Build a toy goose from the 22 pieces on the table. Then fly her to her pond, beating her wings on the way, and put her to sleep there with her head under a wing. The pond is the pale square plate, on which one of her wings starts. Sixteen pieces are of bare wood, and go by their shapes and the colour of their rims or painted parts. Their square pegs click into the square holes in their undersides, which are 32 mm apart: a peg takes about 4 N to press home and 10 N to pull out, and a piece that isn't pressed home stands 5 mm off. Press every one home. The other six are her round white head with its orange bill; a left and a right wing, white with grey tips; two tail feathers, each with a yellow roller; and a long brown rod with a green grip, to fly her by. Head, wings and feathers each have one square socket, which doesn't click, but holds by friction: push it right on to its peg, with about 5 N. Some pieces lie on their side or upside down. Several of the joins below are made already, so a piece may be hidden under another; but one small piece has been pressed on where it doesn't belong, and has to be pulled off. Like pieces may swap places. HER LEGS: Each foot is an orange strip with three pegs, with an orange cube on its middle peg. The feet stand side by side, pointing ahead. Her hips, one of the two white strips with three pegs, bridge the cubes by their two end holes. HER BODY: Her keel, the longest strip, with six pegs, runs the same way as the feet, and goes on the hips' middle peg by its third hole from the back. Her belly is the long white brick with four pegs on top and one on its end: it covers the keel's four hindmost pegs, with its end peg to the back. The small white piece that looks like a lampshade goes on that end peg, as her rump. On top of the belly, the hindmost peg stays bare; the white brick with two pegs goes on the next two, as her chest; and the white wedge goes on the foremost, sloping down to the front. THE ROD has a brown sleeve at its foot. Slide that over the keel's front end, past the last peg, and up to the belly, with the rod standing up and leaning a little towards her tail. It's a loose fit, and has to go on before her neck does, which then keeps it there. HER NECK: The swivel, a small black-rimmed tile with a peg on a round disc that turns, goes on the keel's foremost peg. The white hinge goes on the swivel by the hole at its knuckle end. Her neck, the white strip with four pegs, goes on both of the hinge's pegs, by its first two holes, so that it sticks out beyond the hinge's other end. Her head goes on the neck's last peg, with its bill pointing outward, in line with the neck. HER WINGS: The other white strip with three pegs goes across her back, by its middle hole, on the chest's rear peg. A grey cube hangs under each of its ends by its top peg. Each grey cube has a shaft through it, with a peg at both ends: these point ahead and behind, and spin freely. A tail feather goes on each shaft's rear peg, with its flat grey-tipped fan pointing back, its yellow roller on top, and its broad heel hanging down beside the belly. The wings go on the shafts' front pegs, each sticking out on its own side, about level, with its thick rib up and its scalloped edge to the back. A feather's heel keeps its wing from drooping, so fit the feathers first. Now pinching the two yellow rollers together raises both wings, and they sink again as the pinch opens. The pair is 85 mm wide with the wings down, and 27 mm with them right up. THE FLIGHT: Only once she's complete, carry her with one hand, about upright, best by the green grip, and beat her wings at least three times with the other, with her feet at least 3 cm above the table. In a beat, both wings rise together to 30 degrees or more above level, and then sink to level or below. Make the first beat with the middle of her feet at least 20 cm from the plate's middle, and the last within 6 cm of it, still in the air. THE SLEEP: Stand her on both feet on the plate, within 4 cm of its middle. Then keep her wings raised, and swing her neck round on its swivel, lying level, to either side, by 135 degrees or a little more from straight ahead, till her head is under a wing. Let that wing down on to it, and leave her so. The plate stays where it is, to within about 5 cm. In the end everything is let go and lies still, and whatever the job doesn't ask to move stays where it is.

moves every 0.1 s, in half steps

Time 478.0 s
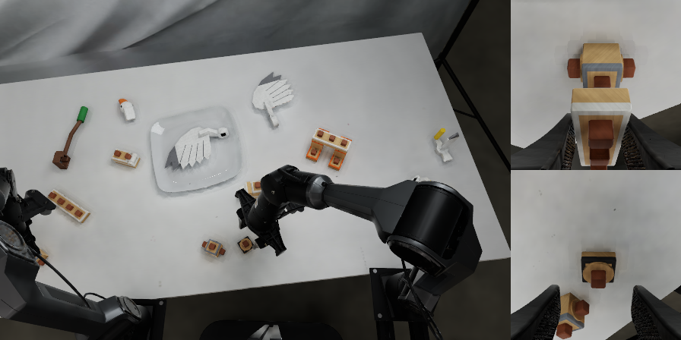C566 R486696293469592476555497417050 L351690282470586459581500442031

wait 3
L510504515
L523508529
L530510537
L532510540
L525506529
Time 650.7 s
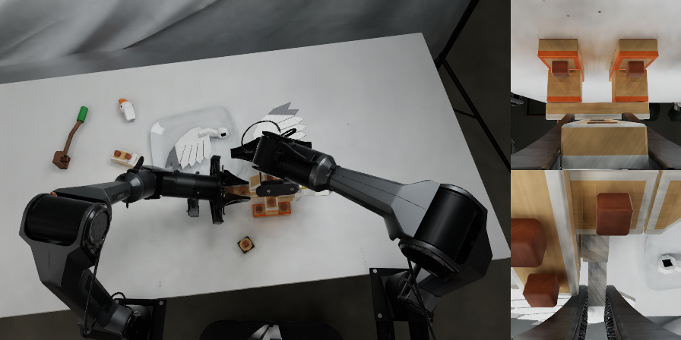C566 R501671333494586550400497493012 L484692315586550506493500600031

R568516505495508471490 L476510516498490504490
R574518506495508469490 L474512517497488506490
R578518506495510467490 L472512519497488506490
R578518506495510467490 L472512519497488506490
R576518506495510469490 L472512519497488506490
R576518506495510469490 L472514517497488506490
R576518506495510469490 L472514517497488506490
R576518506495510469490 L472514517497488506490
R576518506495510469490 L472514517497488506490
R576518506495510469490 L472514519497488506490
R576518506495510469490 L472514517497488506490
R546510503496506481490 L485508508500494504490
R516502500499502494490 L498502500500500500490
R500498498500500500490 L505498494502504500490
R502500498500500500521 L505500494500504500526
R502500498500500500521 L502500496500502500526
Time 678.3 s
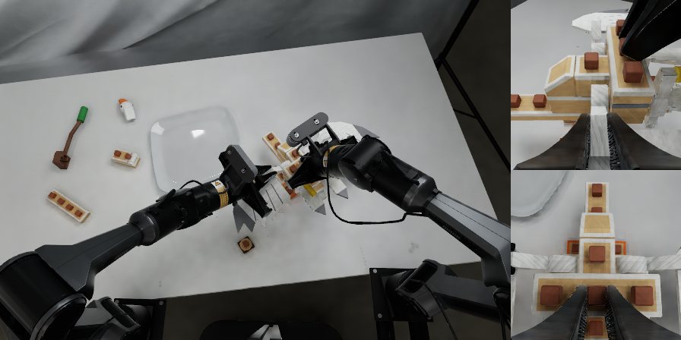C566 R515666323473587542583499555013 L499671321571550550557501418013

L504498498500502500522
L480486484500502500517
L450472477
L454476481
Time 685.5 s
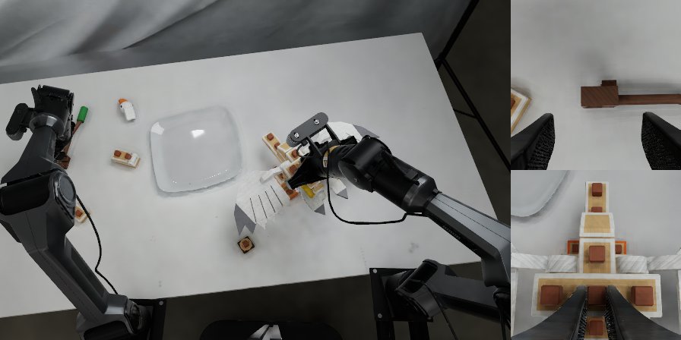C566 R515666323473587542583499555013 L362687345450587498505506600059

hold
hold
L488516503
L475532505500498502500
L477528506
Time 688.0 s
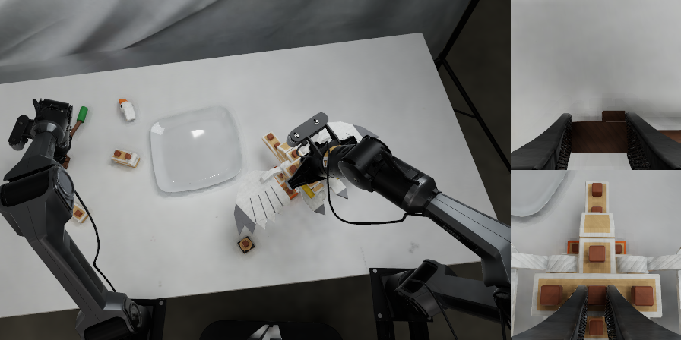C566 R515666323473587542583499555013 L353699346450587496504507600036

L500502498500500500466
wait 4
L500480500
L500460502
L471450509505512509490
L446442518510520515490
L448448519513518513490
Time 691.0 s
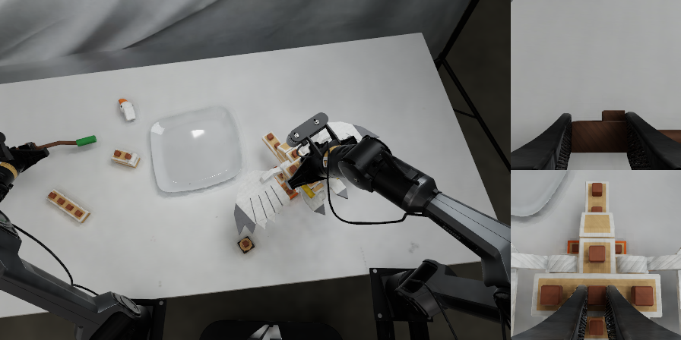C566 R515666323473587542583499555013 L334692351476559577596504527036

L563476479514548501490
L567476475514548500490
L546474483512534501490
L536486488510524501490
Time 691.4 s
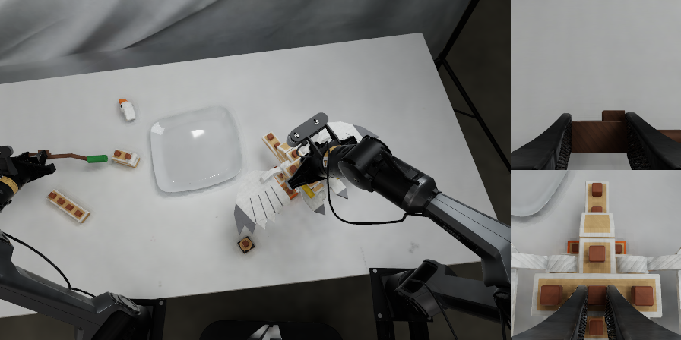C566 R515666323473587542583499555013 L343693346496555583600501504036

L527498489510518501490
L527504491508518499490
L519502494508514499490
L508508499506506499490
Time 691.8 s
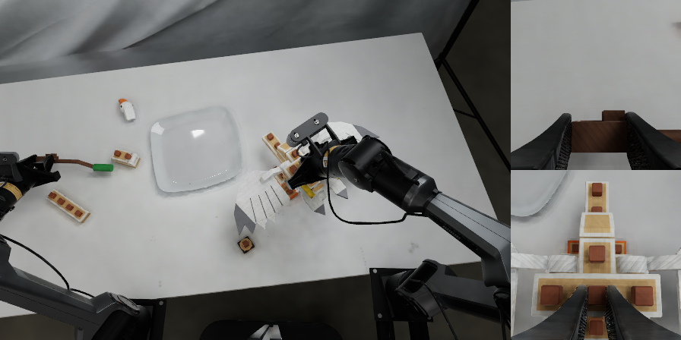C566 R515666323473587542583499555013 L348694344504553585600501495036

L502512504
L497512506
L493508507
L493506507506498499490
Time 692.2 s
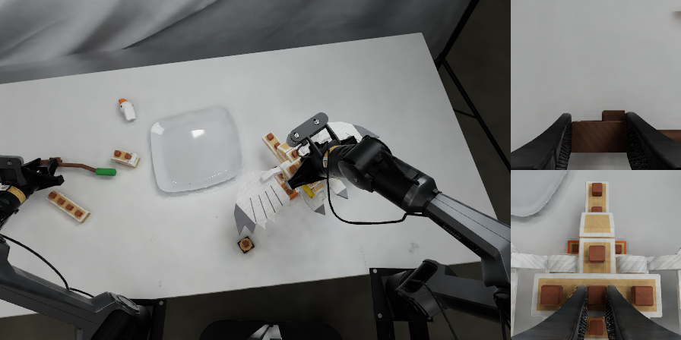C566 R515666323473587542583499555013 L348698343505553584600502493036

L493506507506498499490
L495506510506498499490
L493504507504496498490
L493502507
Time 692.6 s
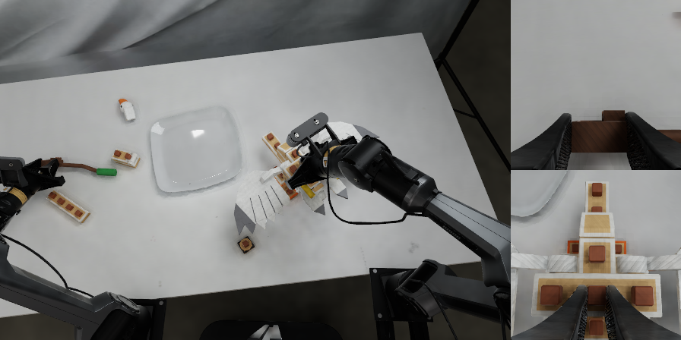C566 R515666323473587542583499555013 L348699344505552585600501493036

L493502505
L493502505
L493502505
L493502505
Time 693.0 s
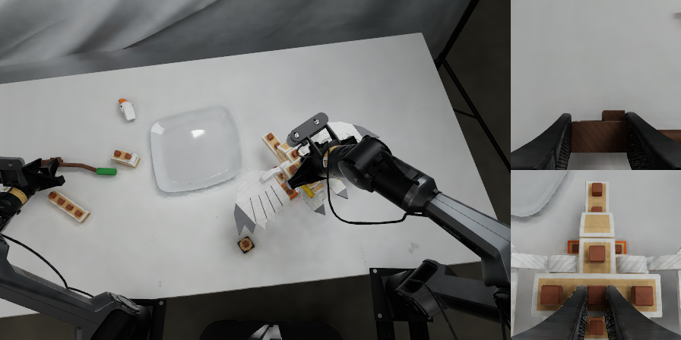C566 R515666323473587542583499555013 L348699344505551586600501494036

L495502506
L496502504
L498502504
hold
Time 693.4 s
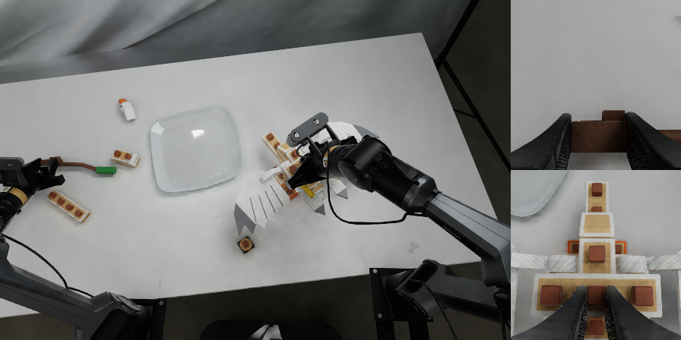C566 R515666323473587542583499555013 L347699344504551586600500495036

hold
L498502502500500500525
L498502500500500500525
L498502500500500500521
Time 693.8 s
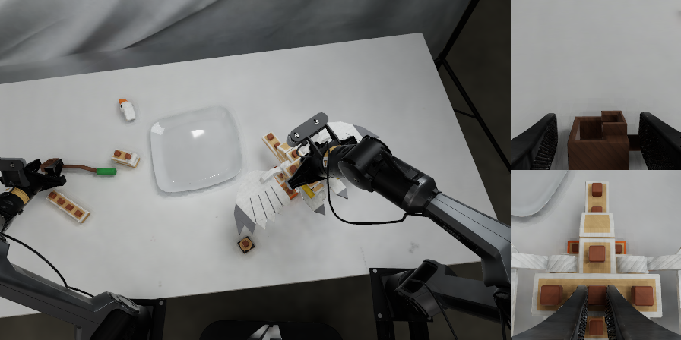C566 R515666323473587542583499555013 L347701344504552585600500495057

L498490502
L500486502
L500486502
L500486502
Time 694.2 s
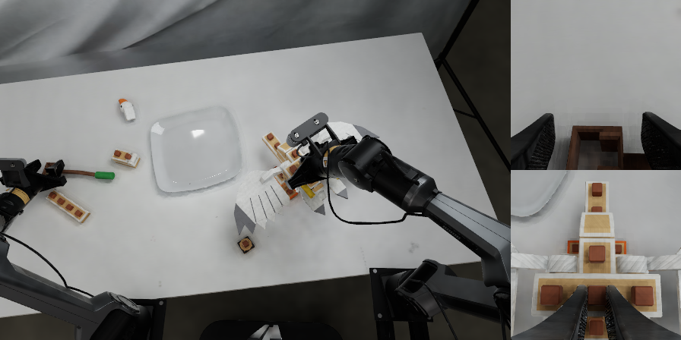C566 R515666323473587542583499555013 L347701344504552585600500495059

L499470474
L500454446
L489456453496490500506
L477470467488478497506
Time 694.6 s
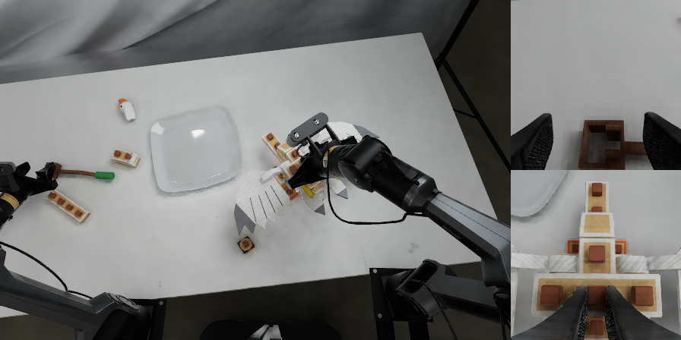C566 R515666323473587542583499555013 L345694339501551586600502498063

L470484501485466494500
L464494520483458494500
L464496532485454494500
L460488536488450495500
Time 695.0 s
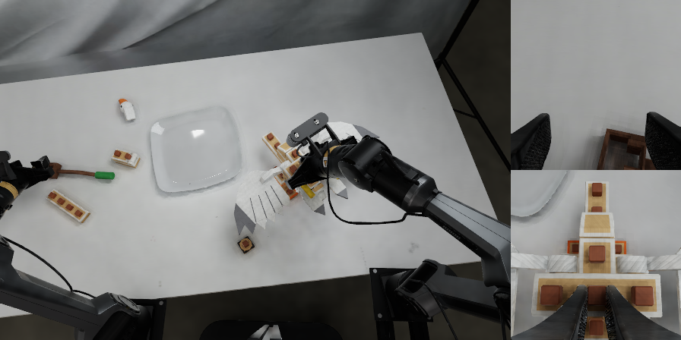C566 R515666323473587542583499555013 L341693342485559579598501518065

L463482530493448493500
L465480526495448493500
L472482519495448491500
L478484516497448492500
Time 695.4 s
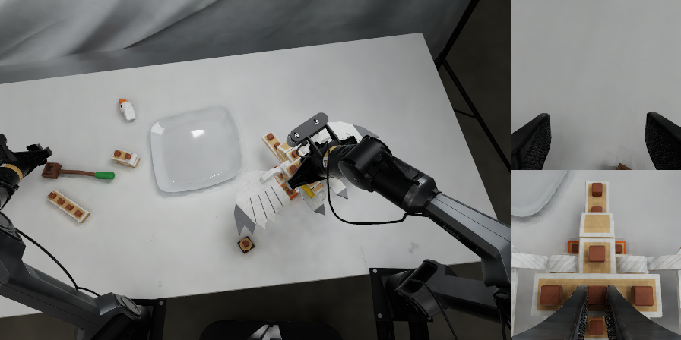C566 R515666323473587542583499555013 L337691347467563570590499544065

L485486510497450490500
L491488507497450490500
L498494502495450487500
L504500496495450487500
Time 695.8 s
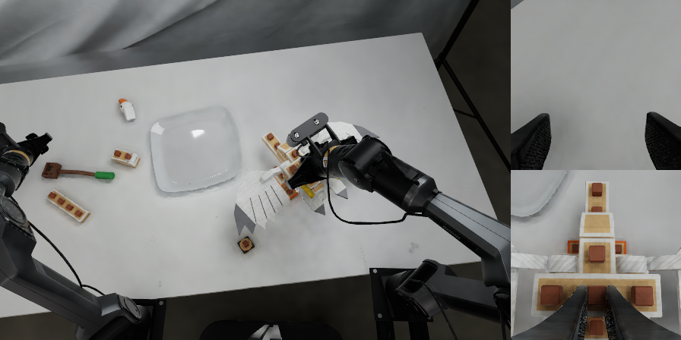C566 R515666323473587542583499555013 L337690349454567558576496565065

L511504491495450487500
L515506488495450487500
L522510482493450489500
L527514477493450489500
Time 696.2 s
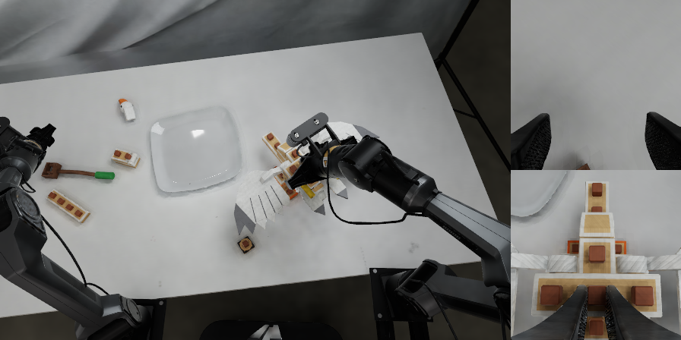C566 R515666323473587542583499555013 L341690349445571544557493582065

L533520471491448489500
L538524468491450489500
L540526464489452491500
L538524466489458493500
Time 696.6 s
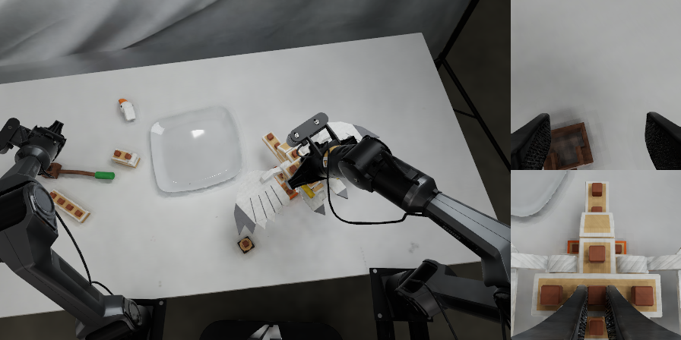C566 R515666323473587542583499555013 L348692345441576527534494594065

L532518467490466495500
L519514474492476495500
L514512477494480497500
L512512479494482499500
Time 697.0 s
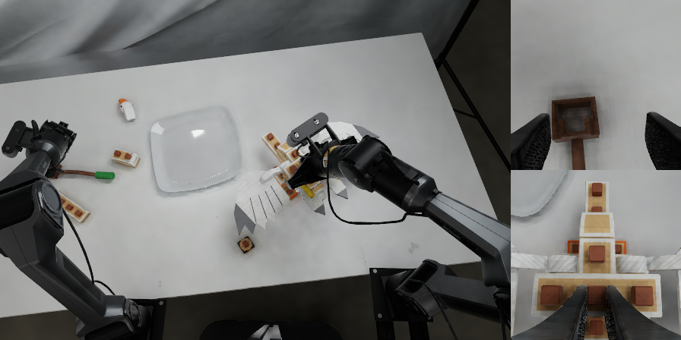C566 R515666323473587542583499555013 L352694342440578517522495598065

L514512481494484499500
L514512481492484499500
L512512481492484499500
L512512481492484499500
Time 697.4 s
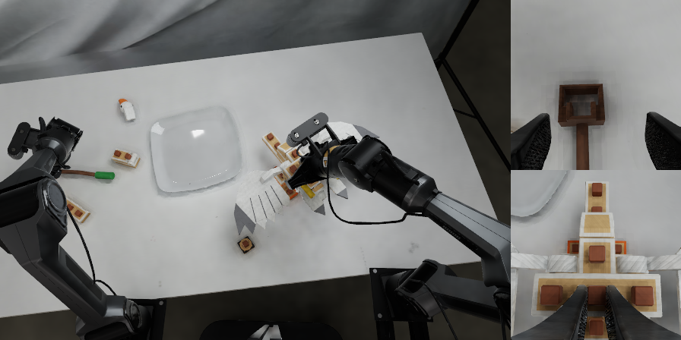C566 R515666323473587542583499555013 L355694341439579512515497599065

L510510483494488499500
L505508487496492500500
L501506490496494500500
L499506490496496502500
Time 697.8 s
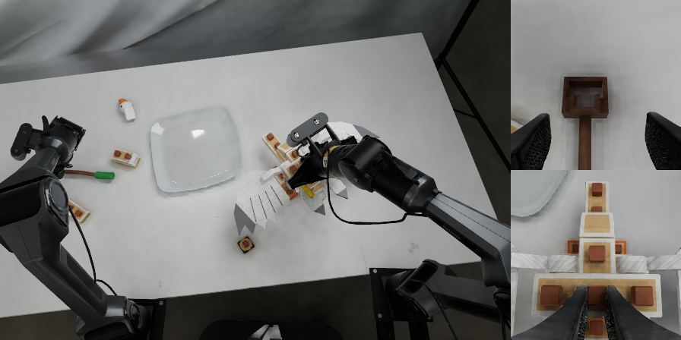C566 R515666323473587542583499555013 L356695340440579509512497599065

L497506490496496502500
L497506490496496502500
L497506492
L499504494
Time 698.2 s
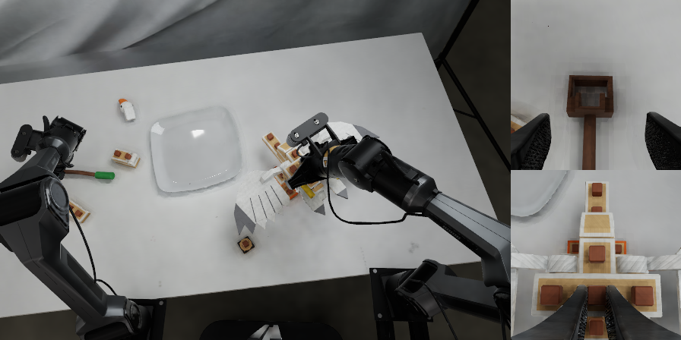C566 R515666323473587542583499555013 L356695339439579507510498599065

hold
hold
hold
L486514497498504502500
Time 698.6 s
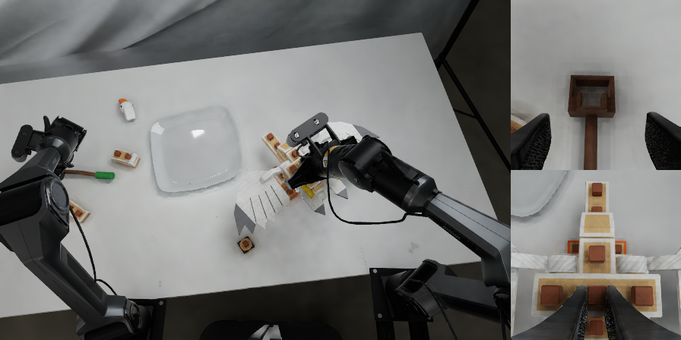C566 R515666323473587542583499555013 L356695339439579507510499599065

L475526493498504504500
L477526493
L474528495500504502500
L476528499
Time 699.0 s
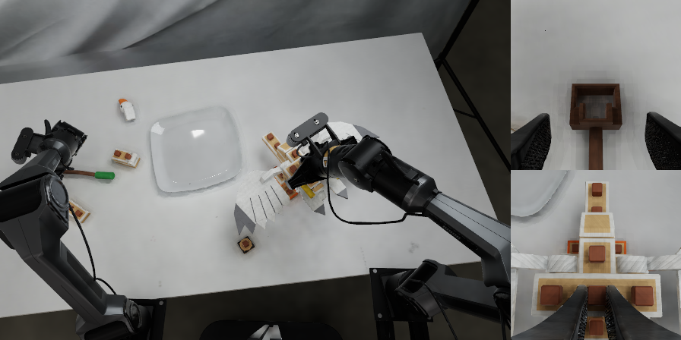C566 R515666323473587542583499555013 L353699339437577507512501599065

L478528502
L484522500
L486518502
L487514505
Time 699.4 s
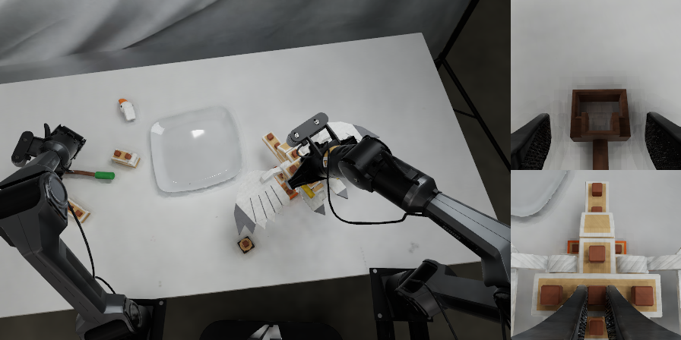C566 R515666323473587542583499555013 L350702338437577506512502599065

L487514507
L485514506
L483512508
L485508508
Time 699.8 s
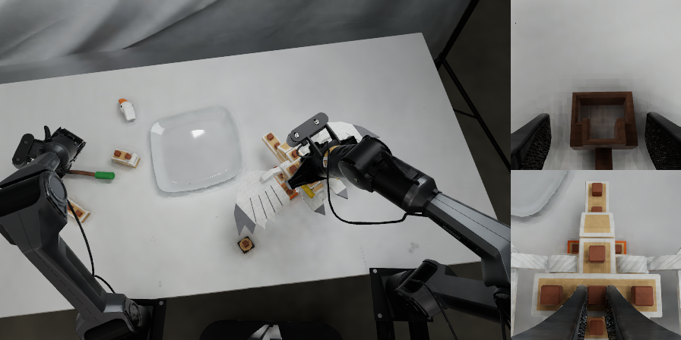C566 R515666323473587542583499555013 L349705338437578506513502599065

L489504507
L493500507
L495498508
L495498508
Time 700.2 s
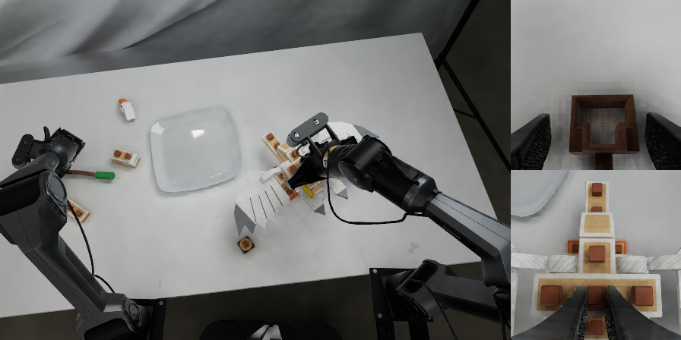C566 R515666323473587542583499555013 L348705338437578506513502599065

L495498508504500498460
L495500506502500500460
L498500504502500500460
L500500500500500500461
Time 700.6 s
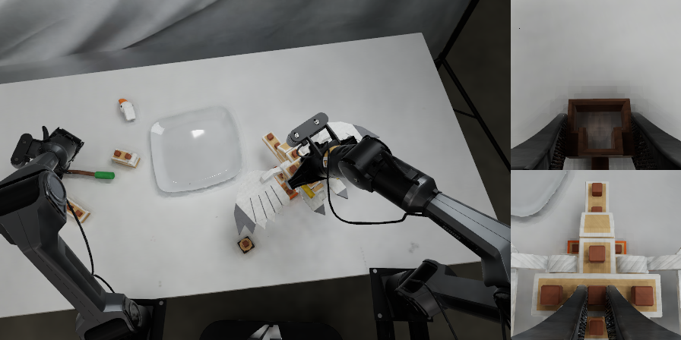C566 R515666323473587542583499555013 L348705339437578507513501599041

L500502500500500500461
L500502500500500500461
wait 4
R502488500500498500490 L502480500
R504478500500494500490 L506458503
R508480497500482500490 L532448497501500492490
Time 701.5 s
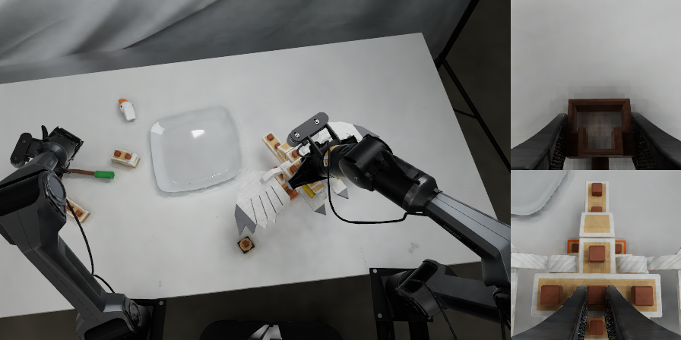C566 R516666323473587540582499557013 L348704339438578508513501599041

R509482493500472500490 L557442490501496486490
R507482495502476500490 L557452490501496486490
R507484495504476500490 L572470486500496482490
R507482495506476503490 L583482481498498478490
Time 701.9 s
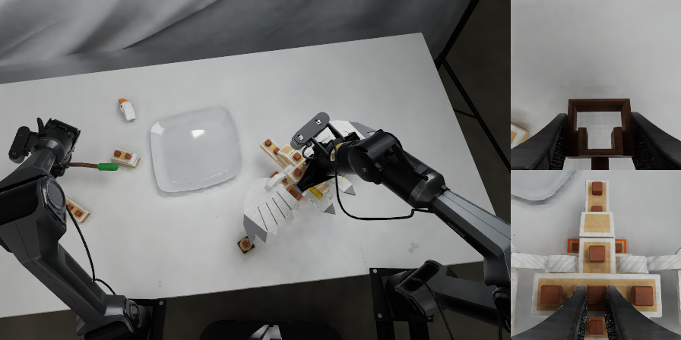C566 R517666322469588535574499567013 L356697340444582509511496599041

R507482495506474503490 L589486477499496476490
R505482494506470503490 L593486478501498476490
R505482494506468503490 L597486476501498474490
R503482494506470503490 L593486476499498474490
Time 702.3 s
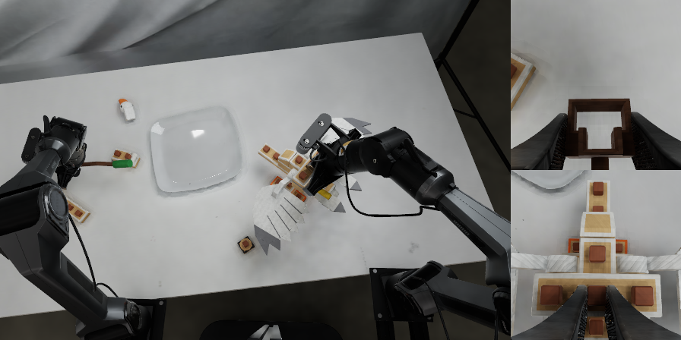C566 R519666320464588530564500577013 L370695338455589510509493599041

R503482492506468503490 L595486476499500474490
R501482492506466503490 L597484474499500474490
R501482492506466503490 L595486474499502474490
R501482492506464503490 L597488474497502474490
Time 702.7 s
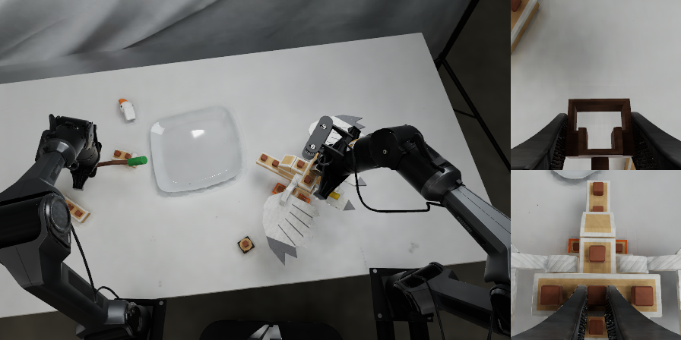C566 R521666318459588524550500587013 L383693336467594511507491599041

R501482494506464503490 L599490472497504472490
R500482496506464503490 L595492474497504472490
R500480496506464503490 L597492474497504472490
R501480494506462503490 L599492474495504471490
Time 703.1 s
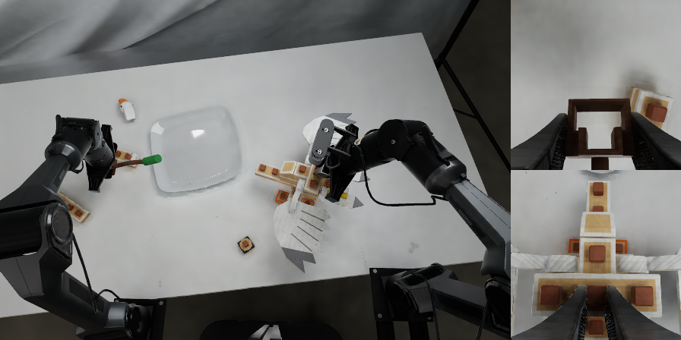C566 R523666316456588516534500594013 L397692334480597511507490599041

R501480494506464505490 L597492474495504471490
R498482500506474505490 L599492474495506469490
R496486504506486505490 L601492475495506469490
R493486507506494503490 L599492476495506469490
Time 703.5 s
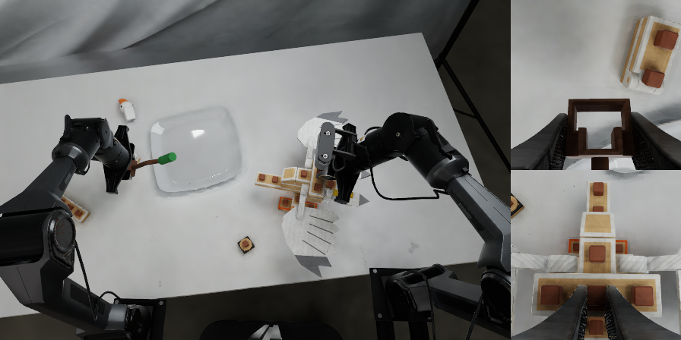C566 R524666315453588511522500598013 L411692332495599511506490599041

R493488507506498503490 L601492477493508469490
R493490507506498503490 L603492477493508469490
R493492509506498503490 L599492476493508469490
R493496509506498503490 L601492477493508469490
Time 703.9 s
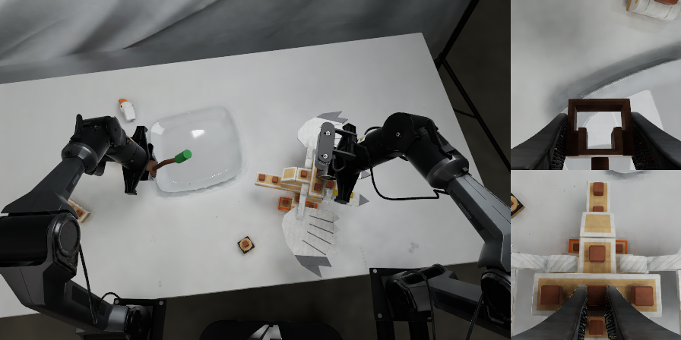C566 R524666315453588511522500598013 L425691331510599509507491599041

R493498509506498503490 L603490477491508467490
R493500509506498503490 L599490478491508469490
R493500507 L601490479491508467490
R493500507 L603492481489510467490
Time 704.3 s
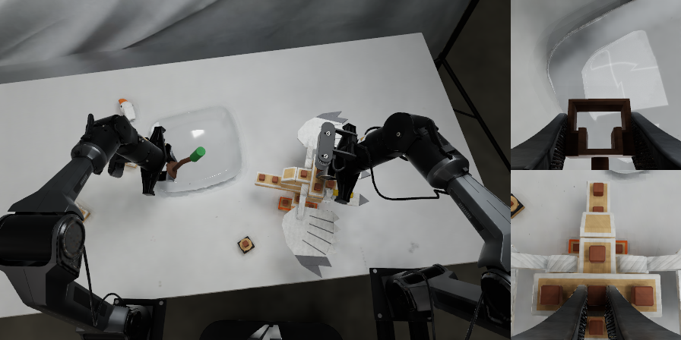C566 R524666315453588511522500598013 L439690329526596505508492599041

R495500508 L600492483489510467490
R495500508 L602490485489510467490
R495500508 L602486487491508467490
R495500508 L600484487491508467490
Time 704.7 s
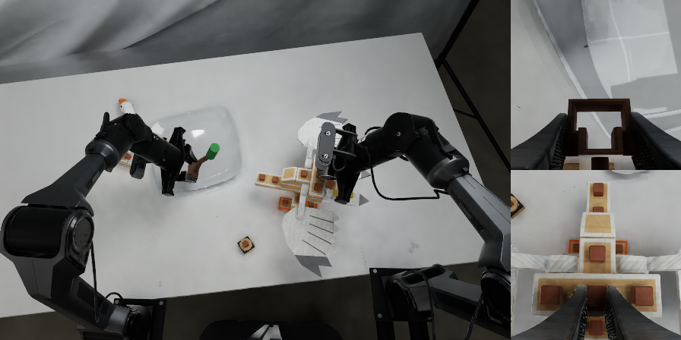C566 R524666315453588511522500598013 L453690328541591500510495599041

R495500508 L600482485491508467490
R495500508 L602478485490510465490
R495500508 L598478484492510465490
R495500508 L596474484492510465490
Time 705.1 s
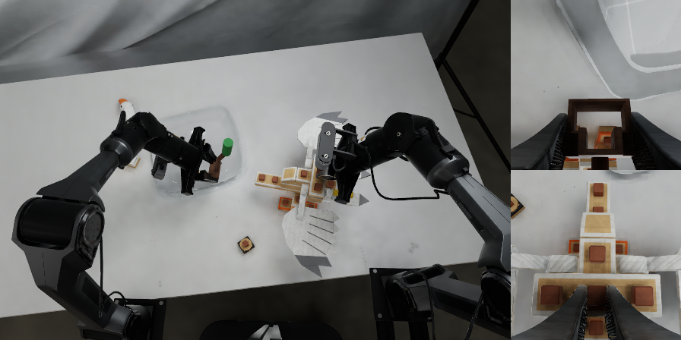C566 R524666315453588511522500598013 L467689327555584495512498599041

R495500508 L588474483491508467490
R495500508 L578474484493506471490
R495500508 L568474485495506475490
R495500508 L552478487496506481490
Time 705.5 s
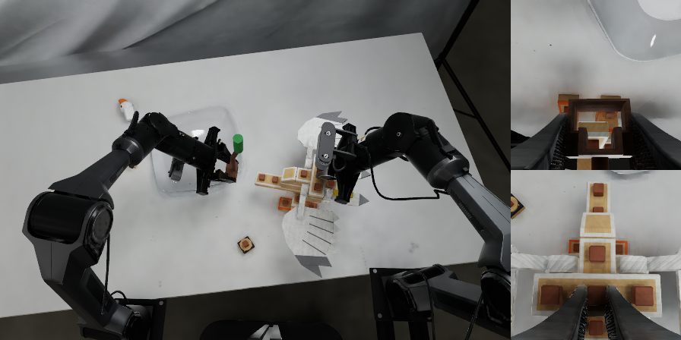C566 R524666315453588511522500598013 L477687326564576492514499599041

R495500508 L539490488498506486490
R495500508 L531500489497506488490
R495500508 L527506489497504490490
R495500508 L525508491499504492490
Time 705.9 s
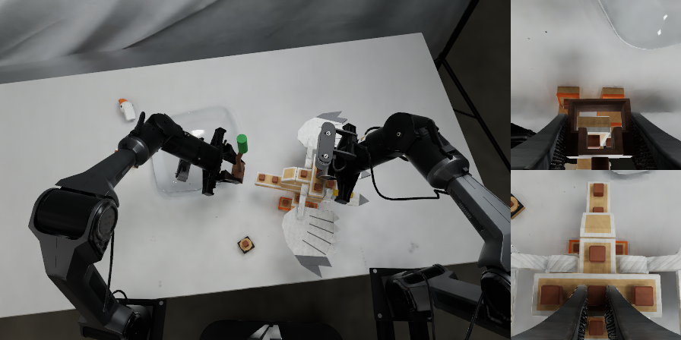C566 R524666315453587511522500598013 L480687325567573490515500599041

R495500508 L523508490499502494490
R495500508 L521510490499502494490
R495500508 L519510490499502494490
R495500508 L517508490499502494490
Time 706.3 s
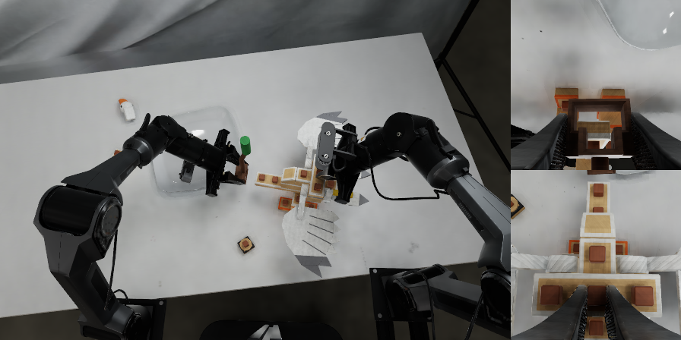C566 R524666315453587511522500598013 L482689326568573490515499599041

R495500508 L513502489
R495500508 L511498489
R495500508 L511498489
R495500508 L511498489
